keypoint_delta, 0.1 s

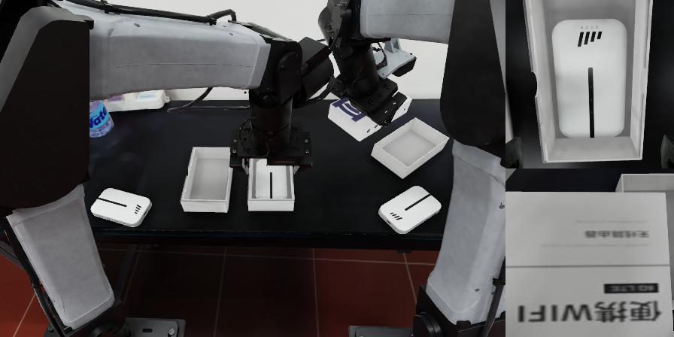R 218 421 506, 41 87 27, 56 -1 -83, 86. L 14 434 372, 1 98 18, 100 0 -4, 84. Camera 519, -3 76 65, 100 4 0

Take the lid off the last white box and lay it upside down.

R514495484475492510476514526 L501488509541484503515512506
